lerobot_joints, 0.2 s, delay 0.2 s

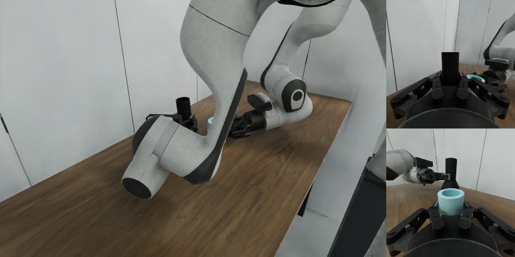R joints 5 23 10 -145 142 112 140, 507 17 43, 63 75 -17, 76 -64 0, 59. L joints -9 32 20 -127 -107 84 105, 578 109 104, 37 -93 3, -92 -37 10, 41. Camera 129 636 447, 54 -69 -48, -79 -61 -1
{"right_j1.pos": 4.5, "right_j2.pos": 22.6, "right_j3.pos": 9.8, "right_j4.pos": -144.8, "right_j5.pos": 142.1, "right_j6.pos": 112.5, "right_j7.pos": 139.8, "right_grip.pos": 70, "left_j1.pos": -8.9, "left_j2.pos": 32.1, "left_j3.pos": 20.2, "left_j4.pos": -126.7, "left_j5.pos": -107.3, "left_j6.pos": 84.4, "left_j7.pos": 104.7, "left_grip.pos": 48}

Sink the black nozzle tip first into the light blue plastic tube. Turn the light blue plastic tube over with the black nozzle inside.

{"right_j1.pos": 3.9, "right_j2.pos": 20.9, "right_j3.pos": 9.4, "right_j4.pos": -145.6, "right_j5.pos": 138.1, "right_j6.pos": 112.6, "right_j7.pos": 141.5, "right_grip.pos": 23, "left_j1.pos": -9.7, "left_j2.pos": 23.0, "left_j3.pos": 19.3, "left_j4.pos": -131.6, "left_j5.pos": -105.3, "left_j6.pos": 90.3, "left_j7.pos": 67.8, "left_grip.pos": 1}
